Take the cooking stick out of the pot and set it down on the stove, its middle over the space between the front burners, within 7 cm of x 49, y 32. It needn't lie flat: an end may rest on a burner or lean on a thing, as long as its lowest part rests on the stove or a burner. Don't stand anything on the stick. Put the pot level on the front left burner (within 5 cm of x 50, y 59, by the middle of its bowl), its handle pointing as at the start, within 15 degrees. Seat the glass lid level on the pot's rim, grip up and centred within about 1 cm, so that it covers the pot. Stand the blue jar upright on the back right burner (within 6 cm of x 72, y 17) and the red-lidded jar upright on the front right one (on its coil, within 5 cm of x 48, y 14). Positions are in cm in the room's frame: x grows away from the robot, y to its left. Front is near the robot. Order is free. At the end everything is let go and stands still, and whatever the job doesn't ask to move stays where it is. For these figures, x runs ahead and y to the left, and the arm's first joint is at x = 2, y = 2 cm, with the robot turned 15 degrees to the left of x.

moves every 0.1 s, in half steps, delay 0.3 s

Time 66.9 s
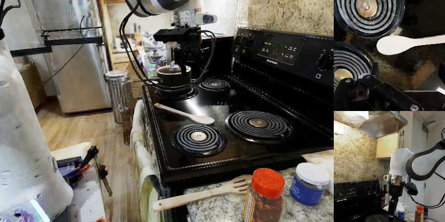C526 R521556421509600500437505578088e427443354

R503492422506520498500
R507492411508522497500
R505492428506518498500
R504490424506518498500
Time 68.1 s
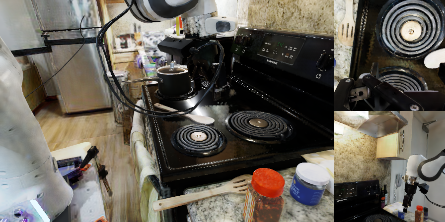C526 R526558388512599502460503591088e420441344

R510492419504516495500
R512494407505520496500
R510492424503516498500
R510492421503516498500
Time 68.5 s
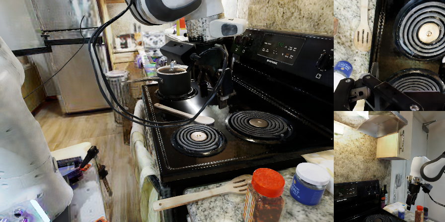C526 R528559375514599501468503595088e418441342

R512492420504514495500
R513494409504516495500
R510494424504512495500
R510492421502512496500
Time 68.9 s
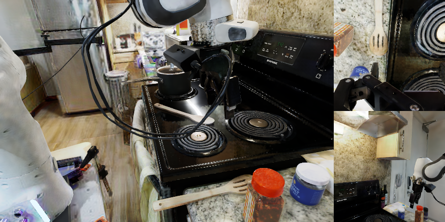C526 R530560363515599501478502597088e417441340

R512492417502514496500
R513494406504516495500
R511494423502512496500
R513498422502512496500
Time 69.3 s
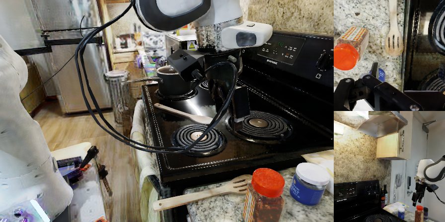C526 R532561352516599500486502599088e417441339

R512498427503510498500
R515500428503510498500
R516502432503510498500
R517502447502508499500
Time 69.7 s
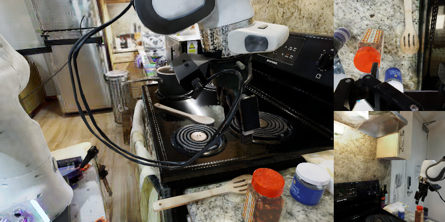C526 R533560340518598500495501600088e417441338

R517500457502506499500
R517500464
R519498465502504499500
R520496467
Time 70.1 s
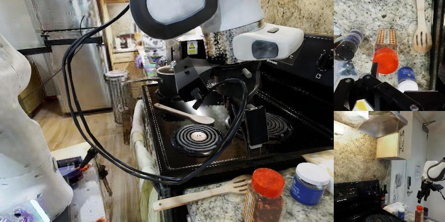C526 R534561332519598499500501600088e417441337

R518496468503504498500
R520496470
R520496470504504499500
R519496475
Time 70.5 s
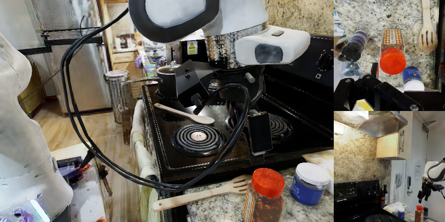C526 R534561328519598498503501600088e418441337

R518496481
R517496487
R514496489
R515496491
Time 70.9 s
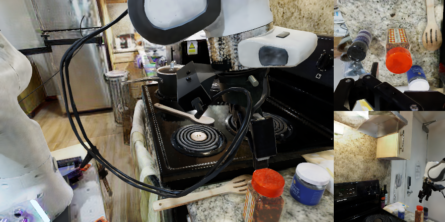C526 R535561325520598498505501600088e419441337

R513496490
R508498494
hold
hold
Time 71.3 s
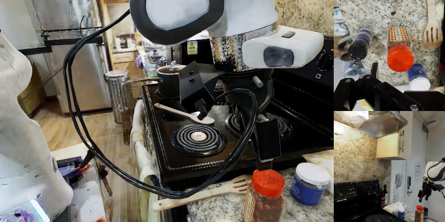C526 R536561324520598499505500600088e420441337

R496500505
R495498504
R495498504
R496498505
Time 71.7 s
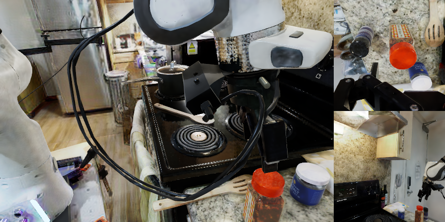C526 R537561323520598500505499600088e421441337

R496498505
R498498504
hold
hold
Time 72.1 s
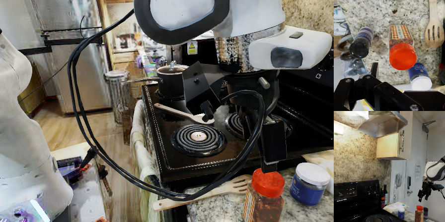C526 R537561323520598500505499600088e421441337

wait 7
R504516499
R510536500
R520564497
R529590495
R533592490
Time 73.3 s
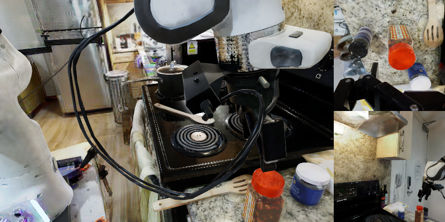C526 R537561324520598500505499600088e421441337

R533594487492498499500
R532584486492498499500
R532572486493498498500
R530562487495498496500
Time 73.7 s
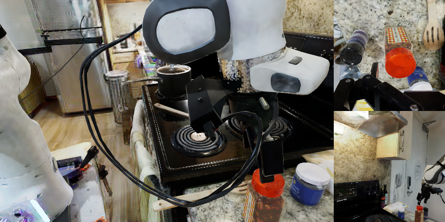C526 R538570325519598502506497600088e429442339

R526552488495496496500
R523544490495496496500
R521538491495496496500
R519536493496498498500
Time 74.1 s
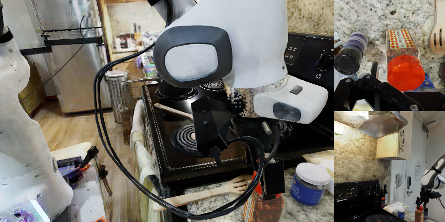C526 R540579324519598501506497600088e437444342

R518536491
R517536489493498498500
R519534488493498498500
R516530488495498496500
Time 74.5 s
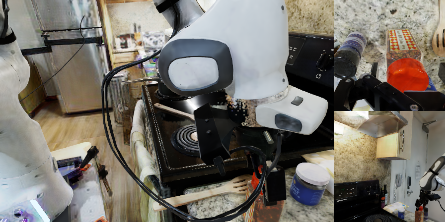C526 R541582324519598502506497600088e442446343

R514524489
R513518487
R510516487
R510514487
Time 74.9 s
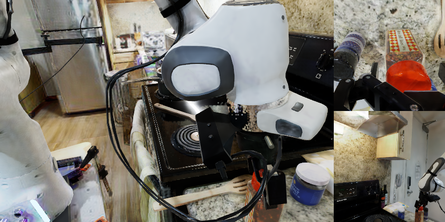C526 R542585325519598501506498600088e444447344

R510516490
R508516491
R505512494
R505506496
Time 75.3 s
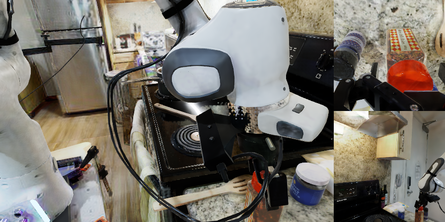C526 R543585324519598501506498600088e445447344

hold
hold
R500496500
hold
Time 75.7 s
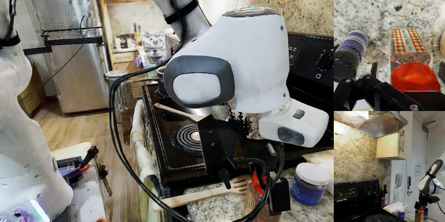C526 R544587323520598499505500600088e447448345

R497498502
R497498502
R497498502
R497498502
R497498502
R497498502
R497498502
R497498502
R497498502
R497498502
R497498502
R497498502
R497498502501500502460
R497498502501500502460
R497498502501500502460
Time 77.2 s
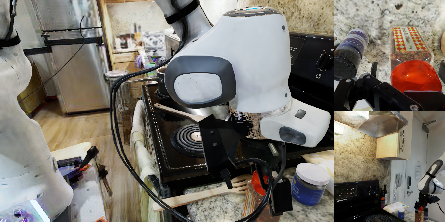C526 R544587323520598499505500600088e447448345

R497498502501500502460
R497498502501500502460
R496502501500500503460
R496506498498500501460
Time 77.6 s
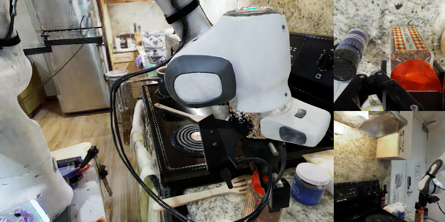C526 R544587323521598499505500600062e447448345

R496506498498500501460
R496506498498500501460
R496506498
R496506498
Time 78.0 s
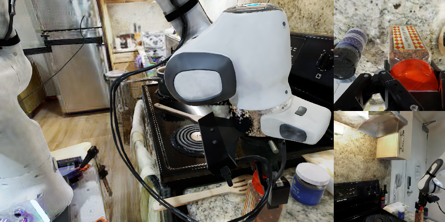C526 R544586323520598500505499600057e446448344

R498506497
R498506497
R496482498
R496458501
R495414504
R499372508
R498344530
R494334551504502495490
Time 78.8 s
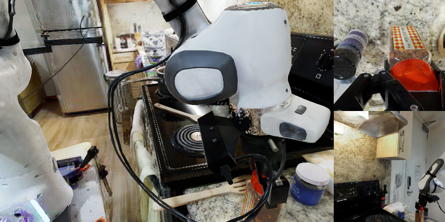C526 R543585323519598499504500600057e444447344

R484368571504502495490
R478406583502502493490
R474442591501502494490
R480468566
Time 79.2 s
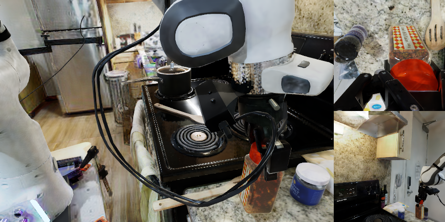C526 R542569328517598499504500600057e432443341

R480476566
R481478567
R478476580499504496490
R485474562501502494490
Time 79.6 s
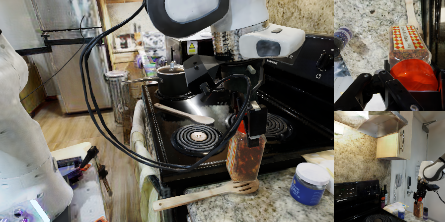C526 R537562340518598500503499600057e422441339

R485472565501502494490
R483472569501502494490
R478472580498502494490
R485474562498502494490
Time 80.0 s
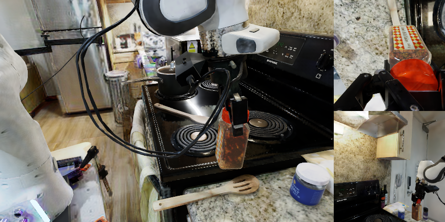C526 R534562351517598500504500600057e419441339

R483474566501502494490
R483474569501504494490
R480472579501504494490
R486474564
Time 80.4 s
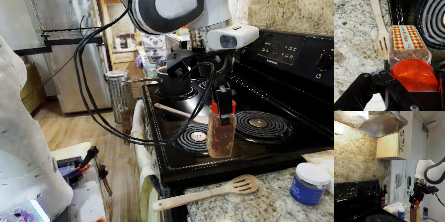C526 R530562362518598500503500600057e417440340

R486474567
R483474569
R480474582
R486474564
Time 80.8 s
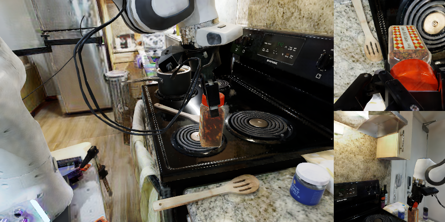C526 R526561372518598500504499600057e415440341

R488490557
R494500548
R496508544
R501512544
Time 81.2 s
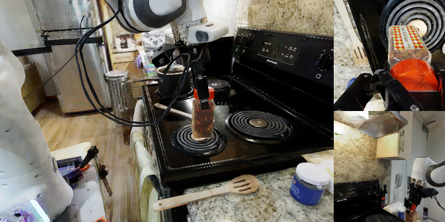C526 R522561383518598500504499600057e415440342

R508510539501502494490
R516512531502500493490
R522514521502500493490
R522514516501502492490
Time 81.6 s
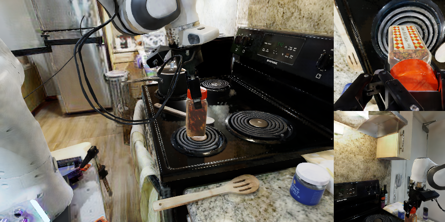C526 R518563387517599499504500600057e415440343

R524512514501502492490
R524512514502502493490
R524510514502502493490
R524508514502502493490
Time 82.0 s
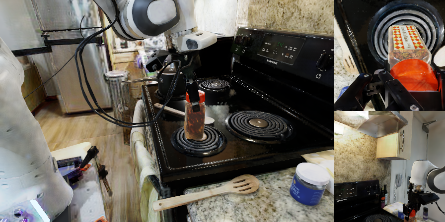C526 R517567389517599499504501600057e417440345

R523502513502502493490
R521500511502500493490
R521500511502500493490
R521500511502500493490
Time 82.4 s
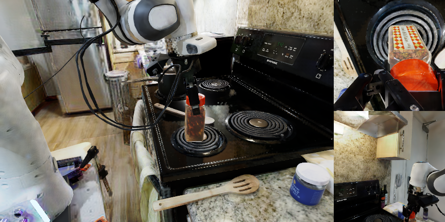C526 R518569390517599498505501600057e419441346

R521500511502500493490
R521500511502500493490
R517500509
R514500505
R510498503
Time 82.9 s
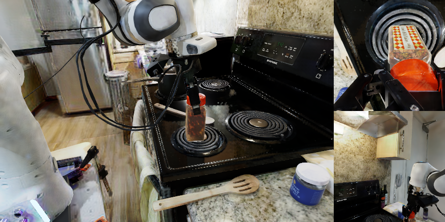C526 R518569390518598499504500600057e419441346

R507498499
R506498501
R504498499
hold
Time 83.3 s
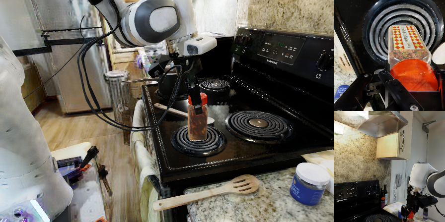C526 R520569391520598500504499600057e420441347

hold
hold
hold
hold
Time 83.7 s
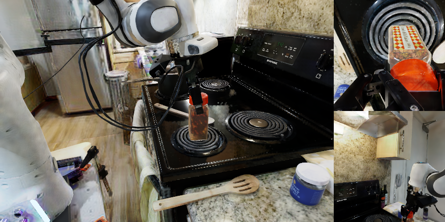C526 R520569391520598500505499600057e420441347

R499498498498500501531
R499498498498500501532
R497498500498500501531
R497498500498502501524
R492476499498502501515
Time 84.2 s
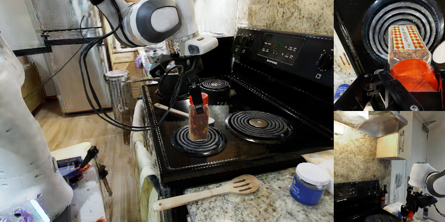C526 R521569391520598500505499600057e420441347

R487452500498500501506
R480410497
R474374495
R493384478504500502500
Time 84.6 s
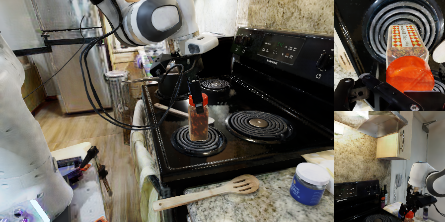C526 R521568391520598499505500600088e419441346

R513408462505498504500
R530442451506498508500
R547476443506496511500
R560496443507496512500
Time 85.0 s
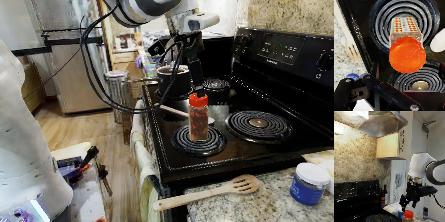C526 R521556390520598496506502600088e413440343

R568508447507496512500
R551514468506496511500
R555520470506496511500
R557524469506496511500
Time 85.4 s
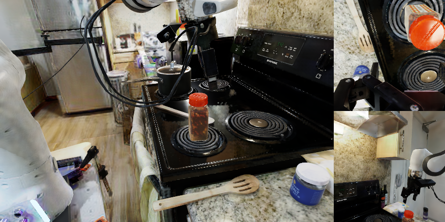C526 R528548380519598497507502600088e413440341

R567524459506496511500
R554520468506496511500
R556524467506496511500
R558528468506494511500
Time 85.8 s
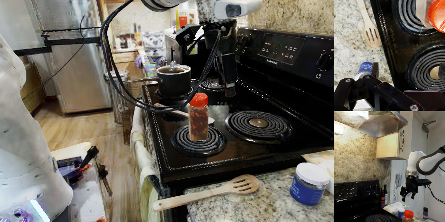C526 R537550373515599497507502600088e420441344

R566534461506494511500
R554528471506496508500
R557530469506496508500
R560534466506496508500
